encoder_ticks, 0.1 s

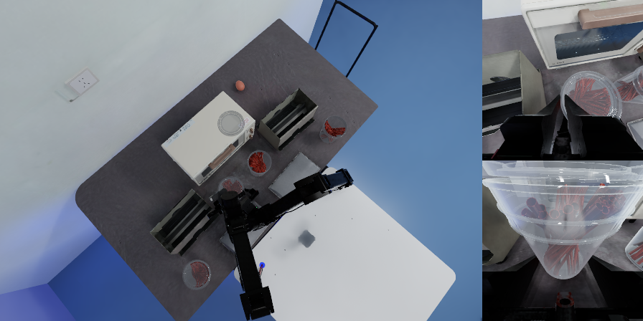R joints 69 132 74 10 62 42, 309 90 19, 92 -1 -39, -1 -100 2, 87. L joints -32 78 54 -26 -11 -14, 329 142 137, 61 -13 -78, -22 -98 -1, 10. Camera 154 203 1314, 18 -19 -96, -72 -69 0
2836,3551,2887,2166,2750,2531,87,1685,2939,2659,1749,1920,1885,10

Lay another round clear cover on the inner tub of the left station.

2836,3551,2887,2165,2750,2531,78,1687,2943,2656,1755,1922,1885,0
